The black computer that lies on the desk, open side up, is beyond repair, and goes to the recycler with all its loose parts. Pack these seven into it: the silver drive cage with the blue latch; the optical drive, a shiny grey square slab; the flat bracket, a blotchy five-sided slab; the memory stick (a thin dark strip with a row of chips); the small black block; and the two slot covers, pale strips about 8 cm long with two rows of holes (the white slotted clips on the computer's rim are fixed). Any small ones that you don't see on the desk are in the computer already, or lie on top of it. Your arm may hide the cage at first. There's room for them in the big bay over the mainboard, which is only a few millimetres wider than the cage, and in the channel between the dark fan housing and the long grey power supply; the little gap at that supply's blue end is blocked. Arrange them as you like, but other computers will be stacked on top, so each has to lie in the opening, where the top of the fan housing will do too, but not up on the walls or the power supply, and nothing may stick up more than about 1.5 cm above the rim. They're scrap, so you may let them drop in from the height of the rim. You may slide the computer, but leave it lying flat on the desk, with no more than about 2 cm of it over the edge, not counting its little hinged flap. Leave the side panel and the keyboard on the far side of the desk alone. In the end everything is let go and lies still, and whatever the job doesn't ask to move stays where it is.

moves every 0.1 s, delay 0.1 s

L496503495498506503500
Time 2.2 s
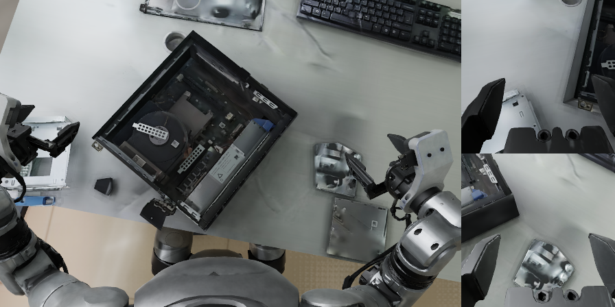C579 R571631274469558575592501538084e576630213 L433638287529561574594495466084e431630221

L491506490496512506500
L484511482492523511488
L480513477490530514488
L477516473488535516485e483464491
L477517472487536516491e487463497
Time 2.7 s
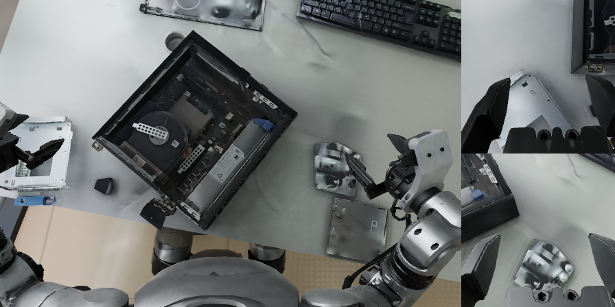C579 R571631274469558575592501538084e576630213 L425643279537576554579505439069e426622219

L477518471487536515487
L477519471487535514491
L474521468487535515487
L471524464486534516491
L474533463484531515493
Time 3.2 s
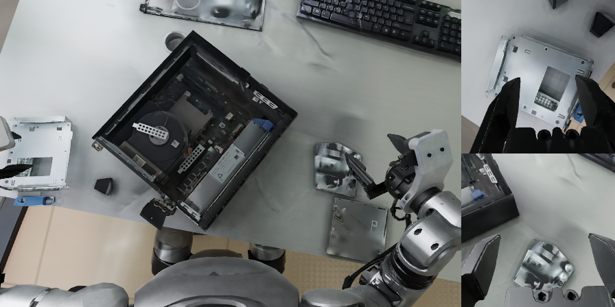C579 R571631274469558575592501538084e576630213 L415647270536591520532508406049e424607224

L475533464484527515500
L482527473487519511500
L485516482492512508500
L490506492497505504500
L494501498
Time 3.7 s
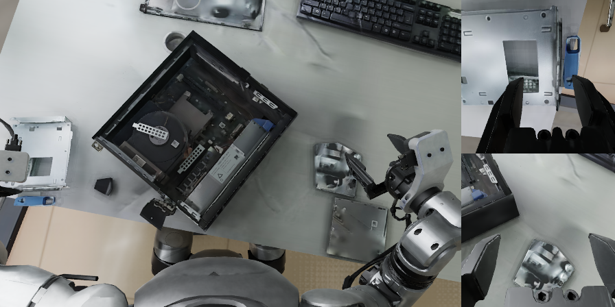C579 R571631274469558575592501538084e576630213 L409658259523597495504494400047e427607231

L496498500
L497498501
L497499501
L498500501
hold
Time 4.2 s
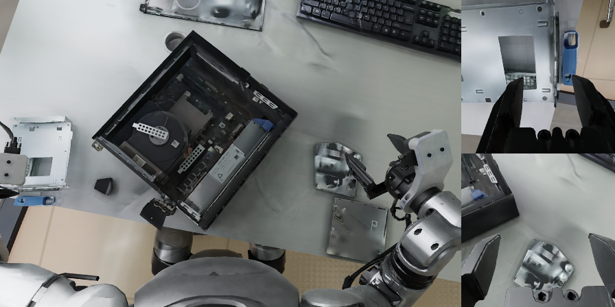C579 R571631274469558575592501538084e576630213 L409658259522597496504495400047e427607232

hold
hold
L501508499
L503515498500500500500
L504524497e497502493
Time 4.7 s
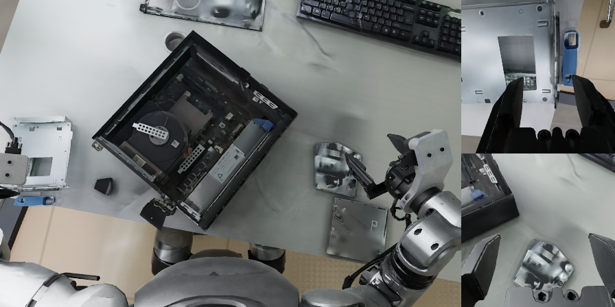C579 R571631274469558575592501538084e576630213 L409660259523597496504495400047e427608232

L506529496
L506527496
L504518498
L502509498499500501460
L500505498499500501460
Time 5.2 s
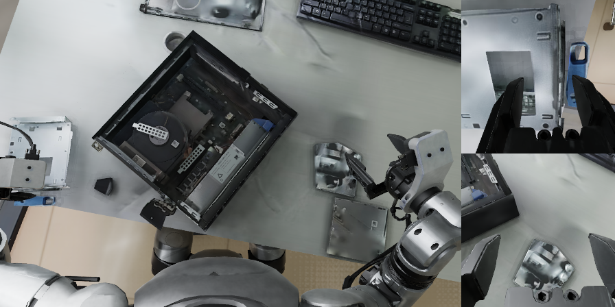C579 R571631274469558575592501538084e576630213 L411669258522597496504495400032e427610231

L499502498499500501468
L499502498499500500471
L499502498499500500471
L499502499500499500471
L500502498
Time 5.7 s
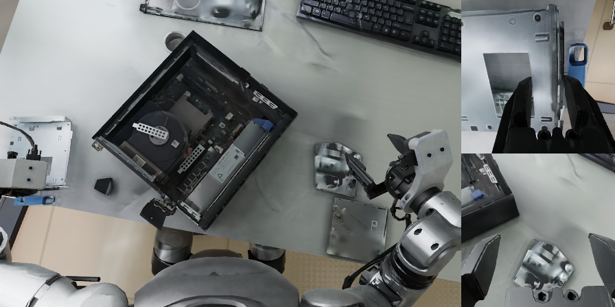C579 R571631274469558575592501538084e576630213 L411669258522597496504495400030e427610231

L500502498
L500502498
hold
hold
hold
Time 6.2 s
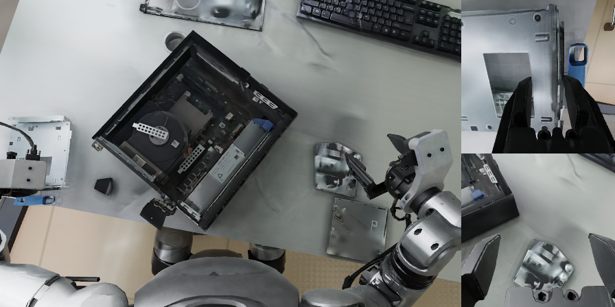C579 R571631274469558575592501538084e576630213 L411669258523597497505496400030e427610231

L500502499
L500502499
L500502499
L500502499
L500502498
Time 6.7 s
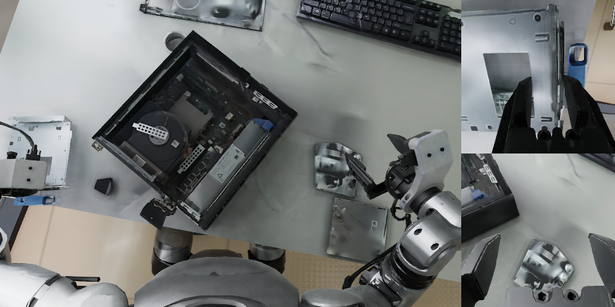C579 R571631274469558575592501538084e576630213 L411669258522597496504495400030e427610231

L500502498
L500502499
hold
hold
L500502499
L500502499
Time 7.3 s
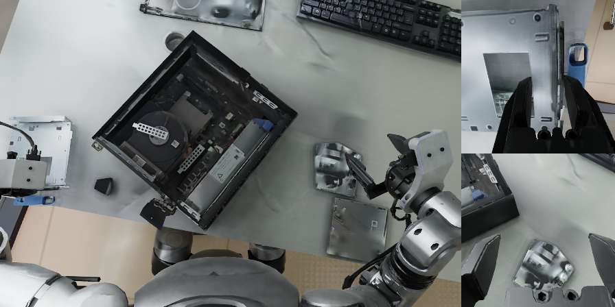C579 R571631274469558575592501538084e576630213 L411669258522597496504495400030e427608230

L501492498
L503483499
L506459503501499500490
L511442511504497500490
L516433515505495501490
L521435517505495501490
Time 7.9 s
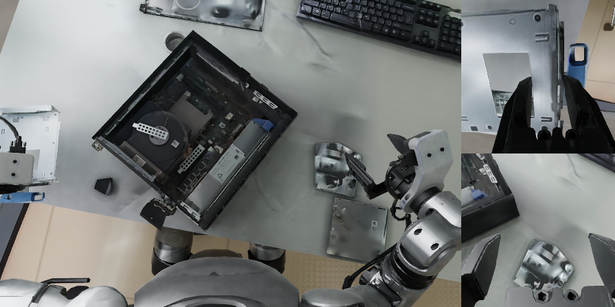C579 R571631274469558575592501538084e576630213 L413651260521598500510498400030e425599225

L534449524503491500490
L545462529502487499490
L560479533501484497490
L568488537501483497490
L572493539502482497490
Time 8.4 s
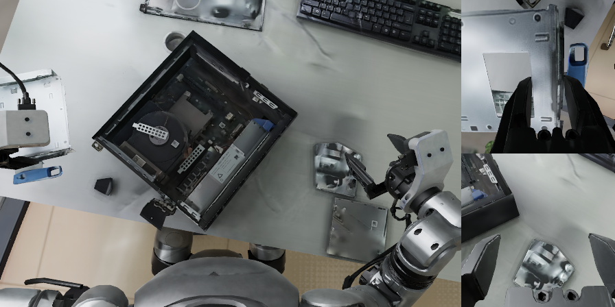C579 R571631274469558575592501538084e576630213 L432638272520598505529498404030e427593227

L574492540502481496490
L572490539502480496490
L573489538503480495490
L573490534503480496490
L571490530503479496490
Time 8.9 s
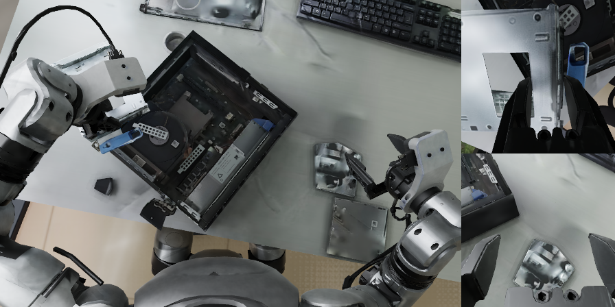C579 R571631274469558575592501538084e576630213 L462639287521597508550496413030e439592244

L572493522502479498490
L575495515502481499490
L573496509501481501490
L573497504500482500490
L556495503501486499490
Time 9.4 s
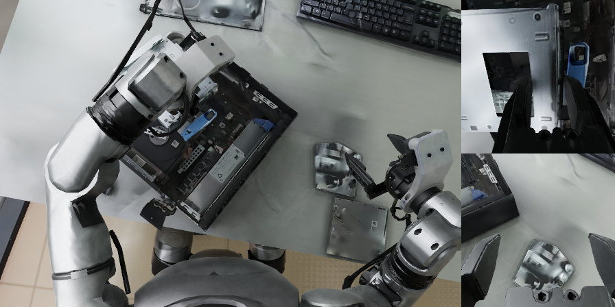C579 R571631274469558575592501538084e576630213 L499642293515598513573498431030e468594257

L538496503501489499490
L514492508503493500490
L505491509505498500490
L496490510505499501490
L500490506505501500490
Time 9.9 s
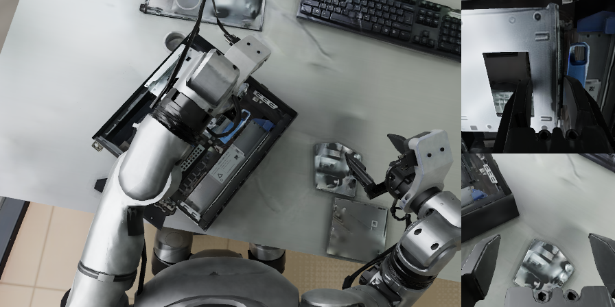C579 R571631274469558575592501538084e576630213 L507643293514598513580496440030e484593255

L502491505504501500490
L502491505504501500490
L503493502
L501496502
L499498502
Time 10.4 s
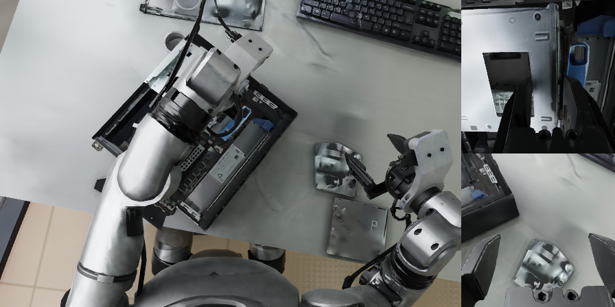C579 R571631274469558575592501538084e576630213 L508641294515598515579498439030e484592255

L499499501
L501499500
hold
hold
hold
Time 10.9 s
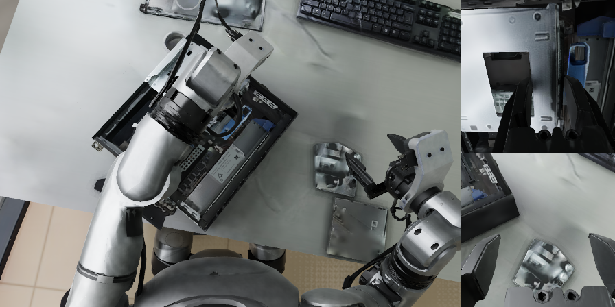C579 R571631274469558575592501538084e576630213 L508640294515598515579498439030e484592255

hold
hold
hold
hold
hold
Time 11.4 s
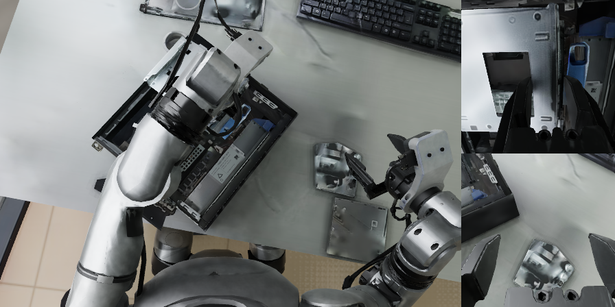C579 R571631274469558575592501538084e576630213 L508640295514598516579498439030e484592255

hold
L501504500499500499490
L502508501497500498490
L503517501497500497490
L499524503497500499490
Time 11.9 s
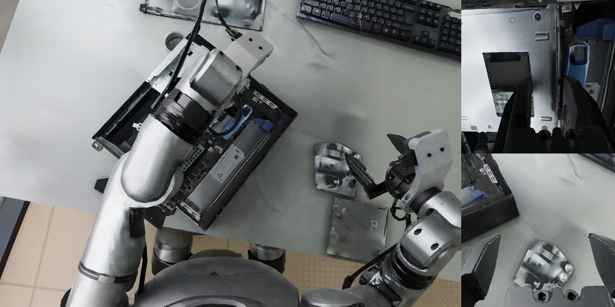C579 R571631274469558575592501538084e576630213 L509643294517598514578495438030e485594255

L498530503
L500531501
L499532501
L500532501e490519505
L503523499e492514503
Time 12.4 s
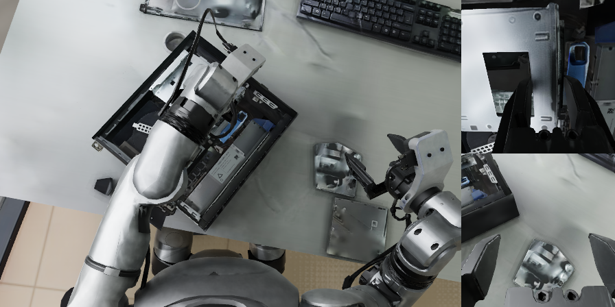C579 R571631274469558575592501538084e576630213 L508655296516598513579495439030e486600255

L501516498e494509502
L500507499500500500517
L500504499500500500517
L501502498499500499514
L502503496
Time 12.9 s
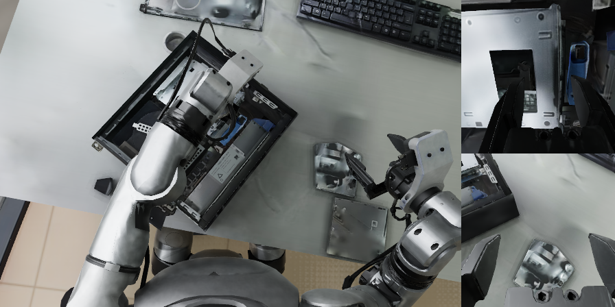C579 R571631274469558575592501538084e576630213 L508659297516598515579496439045e484604256

L502504495
L502504495
L502503496
L502501497
hold
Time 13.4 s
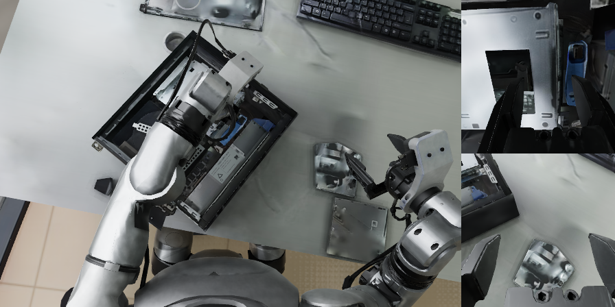C579 R571631274469558575592501538084e576630213 L508660296517598513579494439045e484604256

hold
hold
hold
L496484498
L493467496
L482458486501505499500
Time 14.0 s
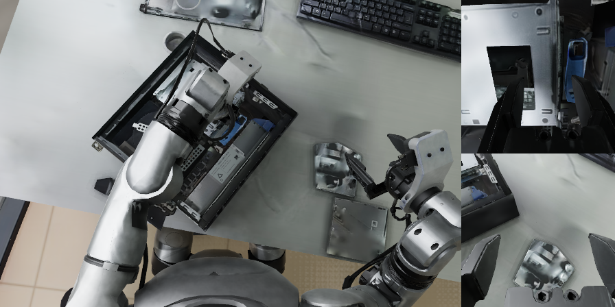C579 R571631274469558575592501538084e576630213 L506656296516598513580495440045e477603256

L472459477502510497500
L455472467503517495500
L457485456503525493500
L447495454504526494507
L445494458507525495507
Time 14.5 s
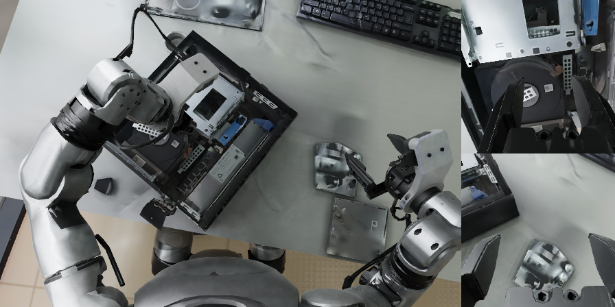C579 R571631274469558575592501538084e576630213 L483646282525596511567491427048e448599250

L442491465510524495506
L446493464510527494500
L443499464508527495505
L447502464507528495500
L452516470507525496500
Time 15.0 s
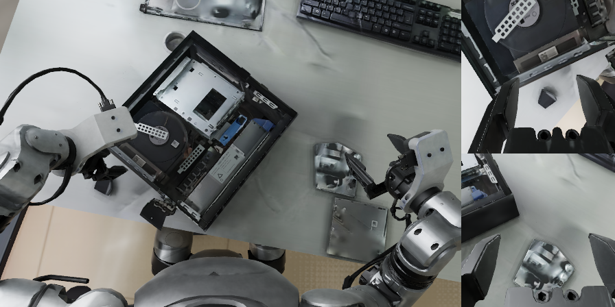C579 R571631274469558575592501538084e576630213 L455645266536592512542495409057e425596224

L459528476507522497500
L471545483506518497500
L475555488505513498500
L482547493504509499500
L485533495504505500500
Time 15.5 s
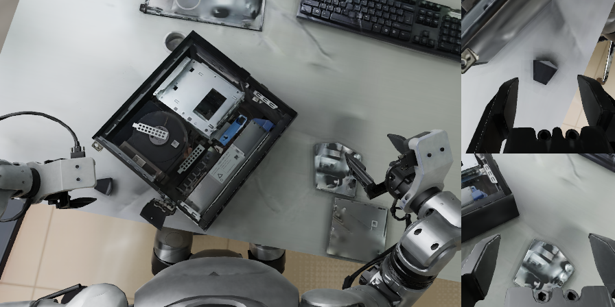C579 R571631274469558575592501538084e576630213 L442664257543590506519498402057e423597216

L490515499503502500500
L494506500
L495501501
L497500500
L497500500
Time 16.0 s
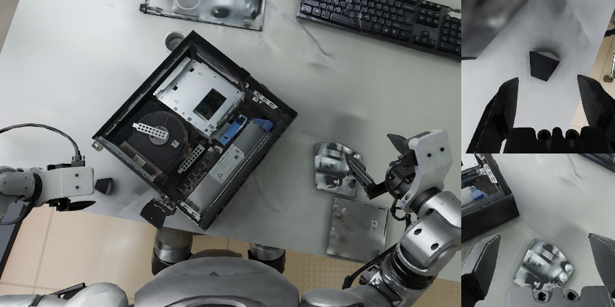C579 R571631274469558575592501538084e576630213 L440668257544590508516501401057e423599218

L497500499
L498499500
hold
hold
hold
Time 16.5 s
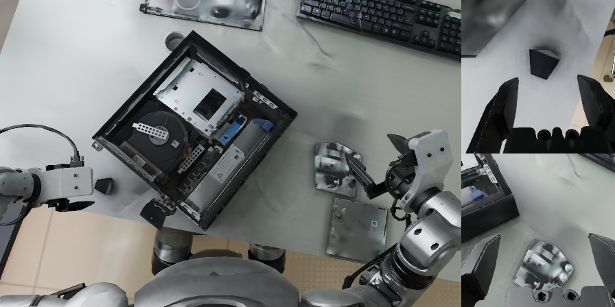C579 R571631274469558575592501538084e576630213 L440668256544590508517501401057e423600218

hold
L503506501
L506512501500499500500
L510520502
L511524501
L509520501
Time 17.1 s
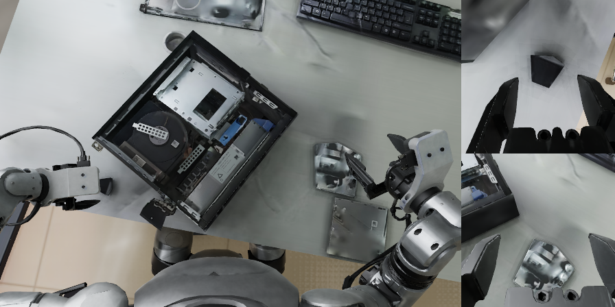C579 R571631274468558575592501538084e576630213 L443673257544589509517501402057e423601219

L504513500
L500507500500499501464
L500504499500499501464
L500502499500499501477
L500502499499500501486
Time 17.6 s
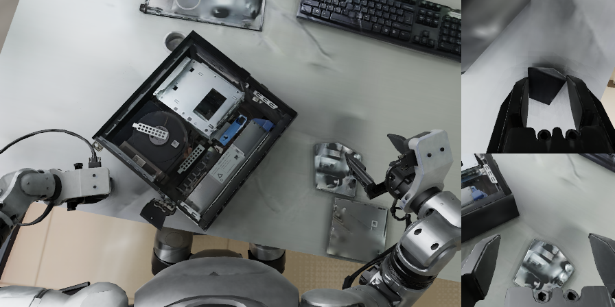C579 R571631274468558575592501538084e576630213 L444676258544589510518502402036e423604221

L499502499499500501486
L499502499499500501486
L500502498
L500501498
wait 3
L499488499
L498475498
L499451498
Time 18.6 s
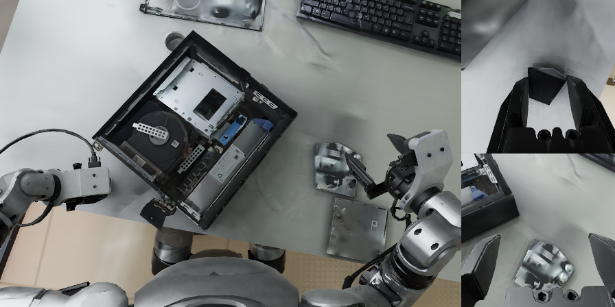C579 R571631274468558575592501538084e576630213 L442674257541591509519501402036e424601219

L503434501501501497490
L512432502501501496490
L520439503501501497490
L544461507501502497490
L562478511
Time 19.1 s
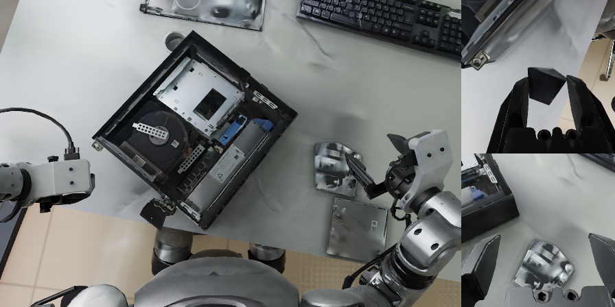C579 R571631274468558575592501538084e576630213 L447649258541591510519502402036e424594215

L576491513
L577495514
L575497513
L573497512e532524570
L554508509500497500490e530527551
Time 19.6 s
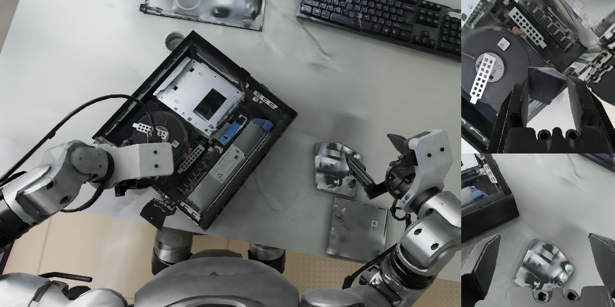C579 R571631274468558575592501538084e576630213 L482649264543590508515501401036e428600232

L536519508
L513519511502496500490
L508516507502499498490
L503507506503499498514
L504499506504500498514
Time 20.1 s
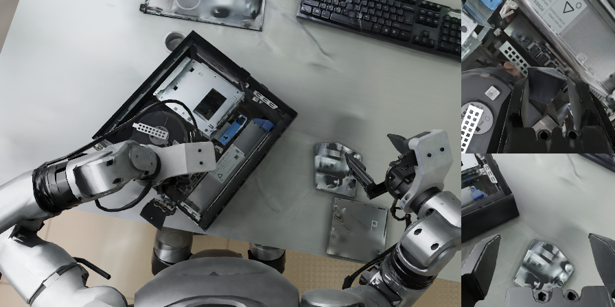C579 R571631274468558575592501538084e576630213 L490658265541591506519498402038e435608244

L505494506503501498510
L505494505502501498500
L505494504503501498500
L505494504503501497500
L505494503502501497500
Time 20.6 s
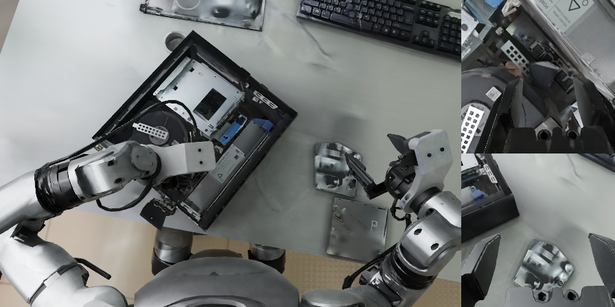C579 R571631274468558575592501538084e576630213 L490658265541591508519500402048e435609244

L503496502
L501498501
hold
hold
hold
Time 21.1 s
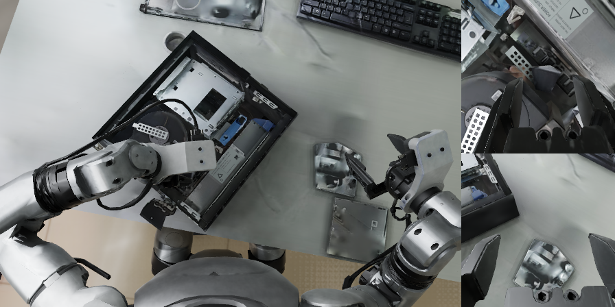C579 R571631274468558575592501538084e576630211 L491657266543590509519501402048e434607242

hold
R503505497499497495500 L493486499
R506510494498494490500 L486471498
R511520488496488481490 L468466496500502499500
R514525484495484475490 L455471493498504498500
R517529482495481471488e505487466 L441482497500507497500
R518528483495480469492e505483467 L437491498500510496500
